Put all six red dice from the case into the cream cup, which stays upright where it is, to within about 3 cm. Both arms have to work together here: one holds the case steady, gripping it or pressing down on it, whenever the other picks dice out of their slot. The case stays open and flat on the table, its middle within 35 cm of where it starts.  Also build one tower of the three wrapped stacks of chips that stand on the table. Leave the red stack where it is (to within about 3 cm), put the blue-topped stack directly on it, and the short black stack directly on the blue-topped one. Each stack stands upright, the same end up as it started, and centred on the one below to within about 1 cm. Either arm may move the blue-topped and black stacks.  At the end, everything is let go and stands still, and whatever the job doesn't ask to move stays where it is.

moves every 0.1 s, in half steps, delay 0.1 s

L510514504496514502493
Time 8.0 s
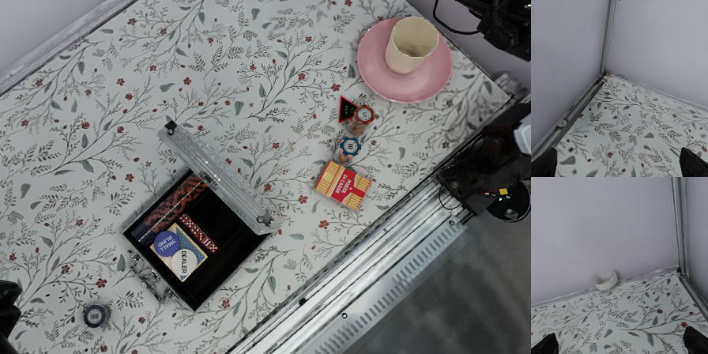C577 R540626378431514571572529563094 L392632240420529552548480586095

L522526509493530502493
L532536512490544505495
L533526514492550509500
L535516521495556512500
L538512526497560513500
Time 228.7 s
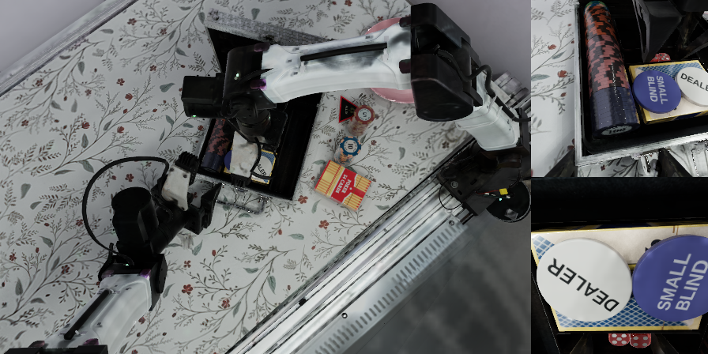C577 R492687314505600497404505527042 L468685293542554573589489456062

R479464505505498510500 L498508493493496496490
R479464505503496511500 L498508493494496495490
R479464505503496511500 L498508493493496496490
R479464505503498511500 L498508493493496496490
R479464505503498511500 L498508493494496495490
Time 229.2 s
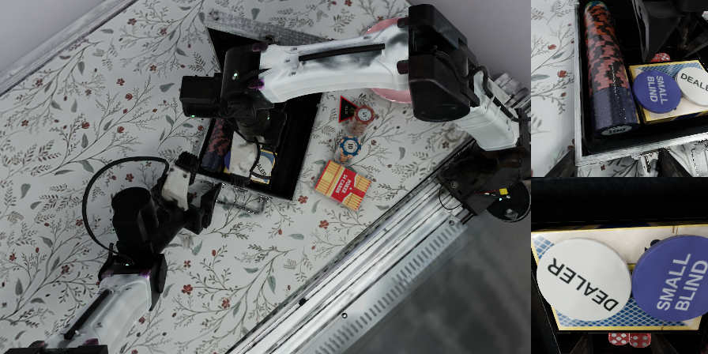C577 R492687314505600497404506527042 L468685293542554573589489456062

R482466505505498510500 L498508493493496496490
R489472503503498508500 L498508493493496496490
R497478503503498505500 L498508493494496495490
R501482501 L498508493494496495490
R501482501 L498508493493496496490
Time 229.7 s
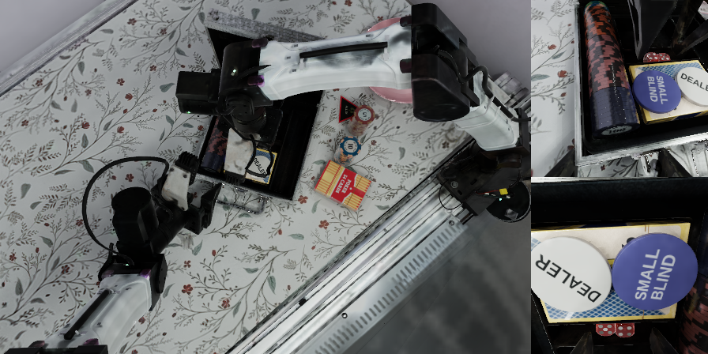C577 R490685315502600498404502527042 L468685293542554573589489456062

R500484500 L498508493493496496490
R501484499 L498508493494496495490
R501490499 L498508493494496495490
R504496498 L498508493494496495490
R504504498 L498508493493496496490
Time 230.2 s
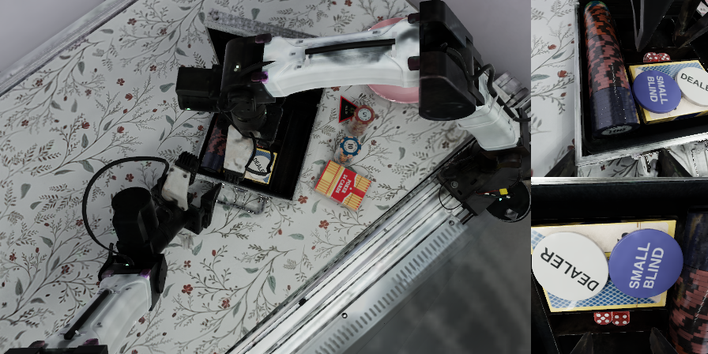C577 R489682315499600499404500527042 L468685293542554573589489456062

R505510497 L498508493493496496490
R505510497 L498508493493496496490
R504510498 L498508493494496495490
R501506499 L498508493494496495490
R501504499 L498508493493496496490
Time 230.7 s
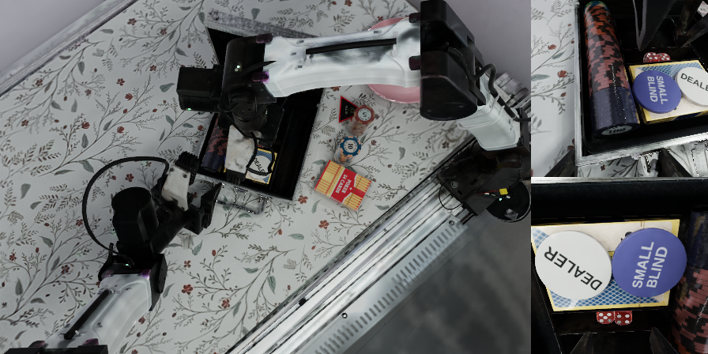C577 R490682315500600499404500527042 L468685293542554573589489456062

R501504499 L498508493493496496490
R501504499 L498508493494496495490
R501504499 L498508493494496495490
R504510498 L498508493493496496490
R505514497500500497500 L498508493493496496490
R507516495 L498508493493496496490
R502514494 L498508493493496496490
R500516497 L498508493494496495490
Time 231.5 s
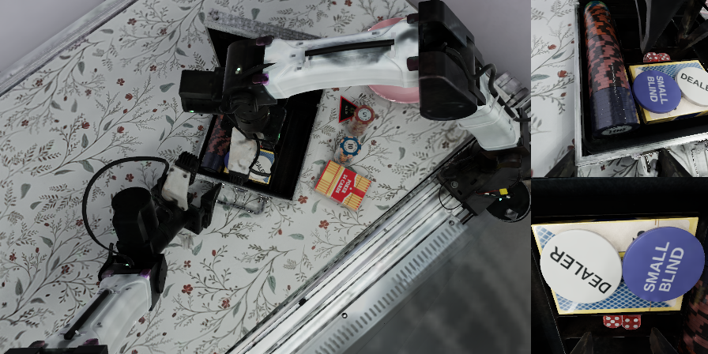C577 R492684315503600499404503527042 L468685293542554573589489456062

R496512499 L498508493493496496490
R489506501 L498508493493496496490
R492510500 L498508493494496495490
R493512502 L498508493493496496490
R493514502 L498508493494496495490
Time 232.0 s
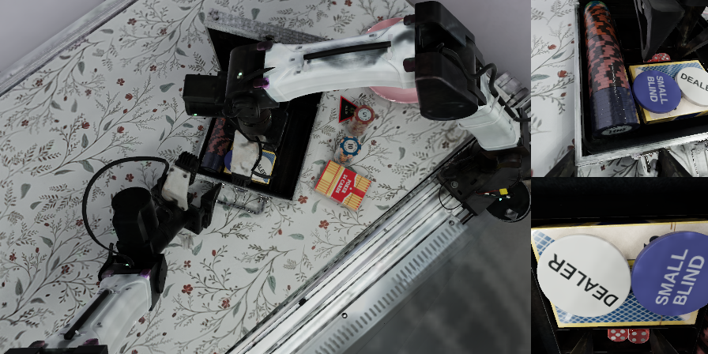C577 R492687314503600498404503527042 L468685293542554573589489456062

R495514503 L498508493493496496490
R495518503 L498508493493496496490
R496518502 L498508493494496495490
R496518502 L498508493493496496490
R497518503 L498508493493496496490
